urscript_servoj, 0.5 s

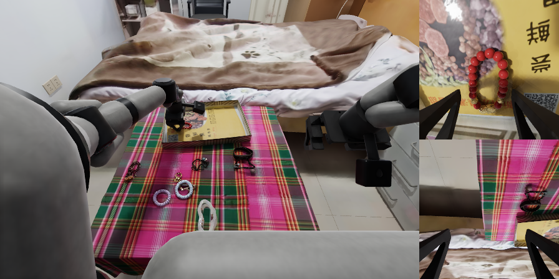R joints 49 97 99 -141 18 -51 -89, 348 -200 216, 32 -1 -95, 2 100 -1, 89. L joints -49 22 -46 -62 -29 23 -67, 648 193 23, 17 0 -99, -98 -2 -17, 60. Torso joints 320. Base. Camera 64 62 528, 70 1 -72, 0 -100 -1
servoj([0.8608, 1.7008, 1.7236, -2.4540, 0.3095, -0.8964, -1.5538]) # right
rq_move(2) # right
servoj([-0.8578, 0.3926, -0.8023, -1.0855, -0.5134, 0.4027, -1.1667]) # left
rq_move(84) # left
set_torso([0.320])
set_base([0.000, 0.000, 0.0000])

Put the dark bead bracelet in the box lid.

servoj([-0.8642, 0.4014, -0.8133, -1.1158, -0.5033, 0.4004, -1.1712]) # left
rq_move(82) # left
set_base([0.000, 0.000, -0.0004])
